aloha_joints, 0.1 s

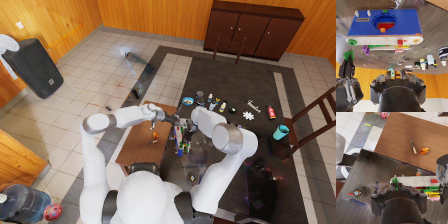R joints -87 -74 36 104 83 4 -55, 419 -176 181, -2 25 -97, 99 10 0, 7. L joints -53 -77 102 -76 73 1 -35, 556 -204 211, 8 -86 -51, 99 11 -2, 28. Camera -119 -62 1162, 63 -1 -77, 1 -100 2
[-0.921, -1.341, 1.787, -1.328, 1.272, 0.023, -0.602, 0.31, -1.522, -1.298, 0.628, 1.807, 1.455, 0.075, -0.966, 0.07]

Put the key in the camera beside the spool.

[-0.921, -1.341, 1.787, -1.328, 1.272, 0.023, -0.602, 0.33, -1.526, -1.293, 0.636, 1.810, 1.452, 0.073, -0.963, 0.00]
